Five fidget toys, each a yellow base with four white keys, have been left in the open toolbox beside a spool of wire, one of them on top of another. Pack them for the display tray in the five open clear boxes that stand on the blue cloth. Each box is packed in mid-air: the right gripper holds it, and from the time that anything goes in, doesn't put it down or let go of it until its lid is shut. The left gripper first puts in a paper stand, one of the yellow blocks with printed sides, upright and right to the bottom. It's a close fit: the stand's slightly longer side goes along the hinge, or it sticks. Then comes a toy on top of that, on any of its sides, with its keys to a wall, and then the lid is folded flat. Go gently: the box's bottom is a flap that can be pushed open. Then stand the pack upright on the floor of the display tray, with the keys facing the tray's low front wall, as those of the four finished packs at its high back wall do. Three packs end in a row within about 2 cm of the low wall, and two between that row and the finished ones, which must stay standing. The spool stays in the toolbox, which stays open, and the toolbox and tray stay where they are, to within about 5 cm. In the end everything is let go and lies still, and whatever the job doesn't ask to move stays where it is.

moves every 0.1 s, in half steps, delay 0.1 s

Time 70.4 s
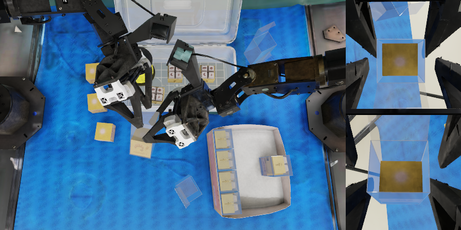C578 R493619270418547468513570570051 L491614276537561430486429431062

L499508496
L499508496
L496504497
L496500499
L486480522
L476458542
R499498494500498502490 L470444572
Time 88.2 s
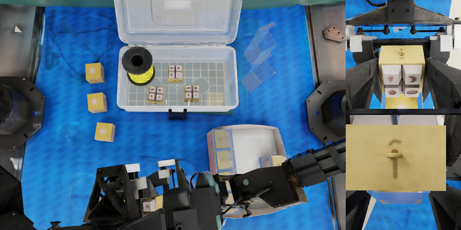C578 R483614233401500486486498599051 L498599234540591505514500401041

L494498501
L496498499
L498498502
hold
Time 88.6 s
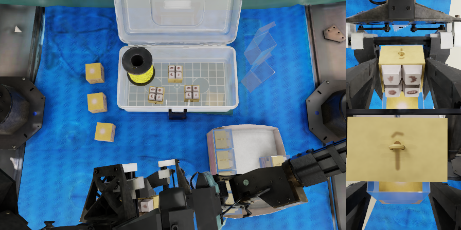C578 R483614233401500486486498599051 L497599234541591505513500401041

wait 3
L498504498
L498510498500498500490
L493514497
L487514495502498502490
L484516497
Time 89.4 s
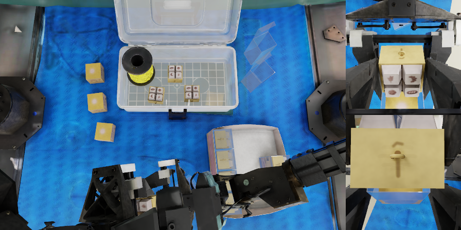C578 R483614233401500486486498599051 L496601234540591506515500401041

L486520497
L490522498500500498490
L492524499501500494490
L488522498502500488490
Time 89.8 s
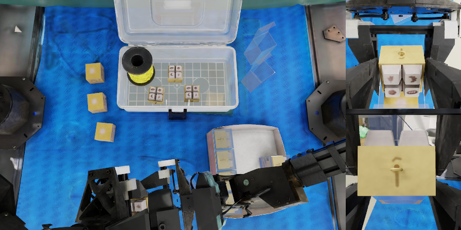C578 R483614233401500486486499599051 L494604234541591506515500401041

L482520497503500484490
L486516497502502488490
L490510500503502494490
L496508501
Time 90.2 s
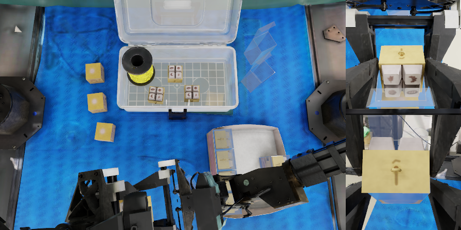C578 R483614233401500486486499599051 L491606233548588506514499401041

L500504502
hold
hold
L502504500
hold
L502504500
L502504500
L502504500
L500504500
L500504500
hold
hold
hold
L500504500
L500504500
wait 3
L500502500500500500516
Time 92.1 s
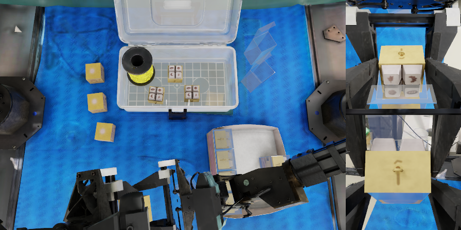C578 R483614233401500486486499599051 L491606233548587507515500401041

L500502500500500500516
L500502500500500500511
hold
hold
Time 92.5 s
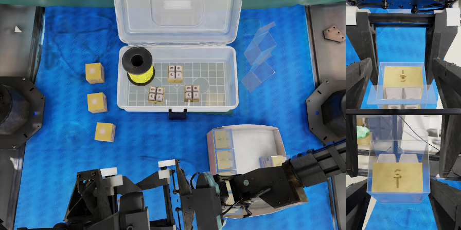C578 R483614233401500486486499599051 L491606233548587507515500401056

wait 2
L500498500
L496496499500500498500
L482484497501500494500
L467472494502500490500
L447452490500502492500
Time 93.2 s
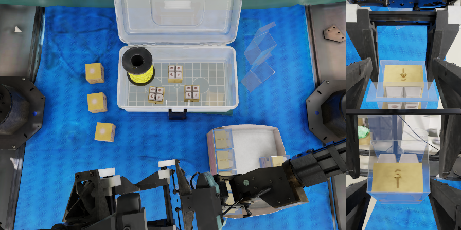C578 R483614233401500486486499599051 L489605233550586508515501401056

L434442492
L436448494500500498492
L440456497500500498492
L464474499500500500484
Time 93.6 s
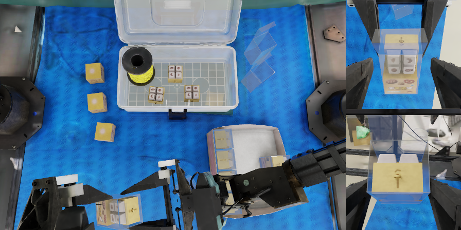C578 R483614233401500486486499599051 L478597231552585508514501401049

L484486501500500502484
L517504507499498508484
L539514509497500514490
L561516514496498524495
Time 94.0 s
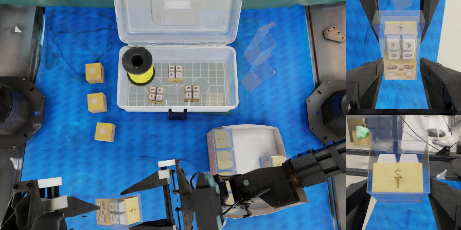C578 R483614233401500486486499599051 L478597231548587507513501401028

L569512513494498533500
L561516512493498548500
L551518510489498557500
L533528508490498565500
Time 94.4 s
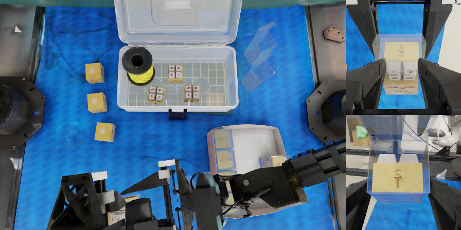C578 R483614233401500486486499599051 L488601232523597505514502401027

L519534508489498569500
L501530504490500553500
L491528502491500537500
L486516497493502517500
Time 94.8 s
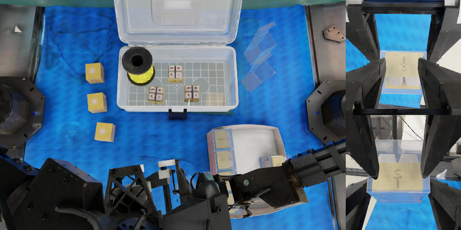C578 R483614233401500486486499599051 L490608234490600501516502401027

L487514495495502507500
L489506494497504506500
L491496496499504506500
R500496500 L489484494499504506529
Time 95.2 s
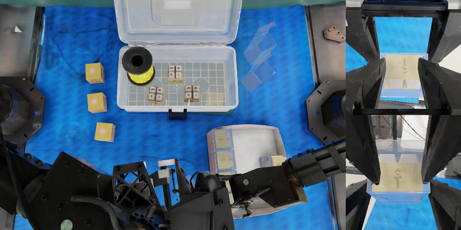C578 R483614233401501486486499599051 L489608234489599500516502401027

R503496496 L489468492497504506529
R503498494 L491472492497504504518
R503502496 L495478495
R503502494 L497484495
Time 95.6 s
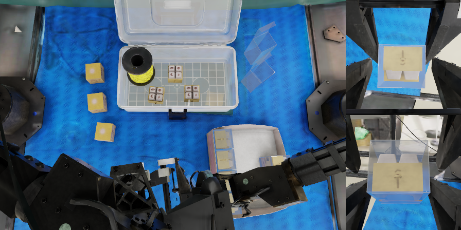C578 R483614233401499486486498599051 L488605234486599500515502401055

R503502494 L497490495
R503502494 L497490495
R503502494 L497490495
R503502494 L499490496
R503502496 L497490495
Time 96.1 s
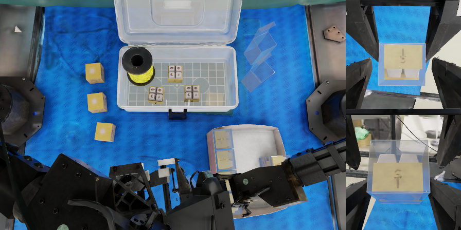C578 R483614233401499486486498599051 L488605234486599500515502401055

L499492496
L499492496
L499492496
L499492496
L499492496
L498494498
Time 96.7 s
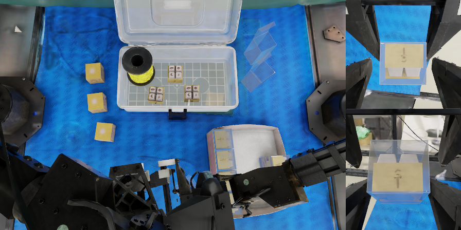C578 R483614233401500486486498599051 L488605233486599500515502401055

L498496498
L498496500
L498496500
L498496500
L498496500
L498496500
L498496500
L498496500
L500496500
L500496500
hold
L500496500
L500496500
R502500502 L489488502
R506500501 L479480502
R530500504 L455470512
R552500504 L433462520
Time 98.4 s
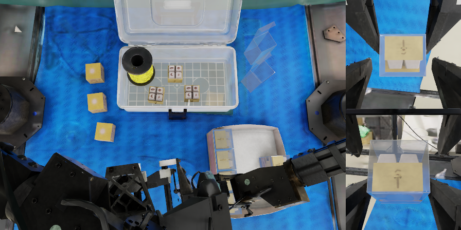C578 R485614233401500486486498599051 L485603234486599499514501401055

R571500503511494496490 L427472533493506495500
R578500505522490490490 L429488543487512491500
R579504503545478480490 L443516563479522484500
R573508502562470473490 L456536579472526478500
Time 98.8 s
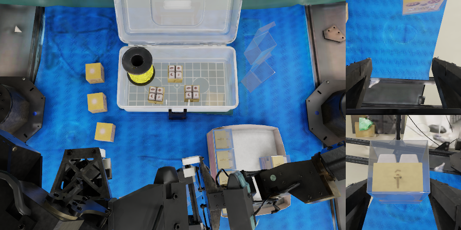C578 R498613233402508480479486597051 L472599239491599493503493400055

R577512500573460471490 L464556605472518476500
R583512503577454470490 L465568618474510477500
R588514509576446474490 L464578624482498478500
R596516508574442475490 L464582625486488479500
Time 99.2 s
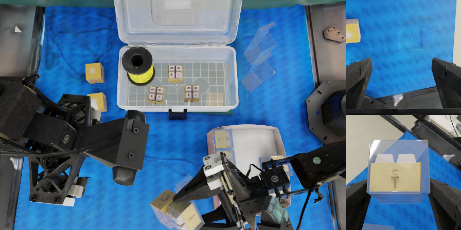C578 R514611231414535463449450570051 L466609259505597478490478403055

R591520513569442480490 L462586623490482480500
R563520510545458486490 L475560579494484487500
R568522505540454483490 L475560579496482487500
R583522503546440480490 L468570592499480486500
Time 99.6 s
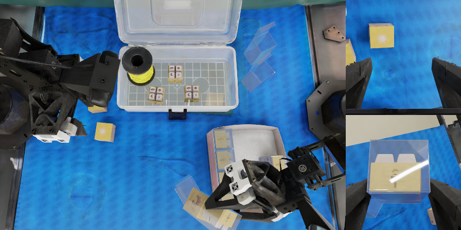C578 R528612232431556454429435528051 L460619276518595474493475403055

R595522502554428482490 L465582622501468482500
R591520503552424481490 L462588627506466481500
R585522504549422479490 L460590623508466481500
R579526503546420474490 L462594617516472483500
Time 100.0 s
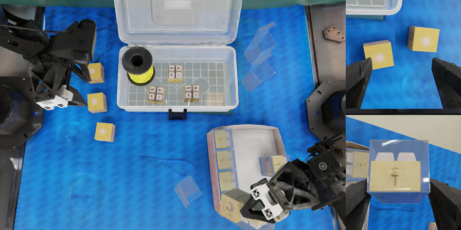C578 R544615233456575451424440476051 L455630295534592481504479402055

R575530504544418472490 L462594613521478484500
R567538500541416465490 L469590590527490485500
R561542499538416460490 L473586568527496489500
R554546496534416451490 L481574537517498495500
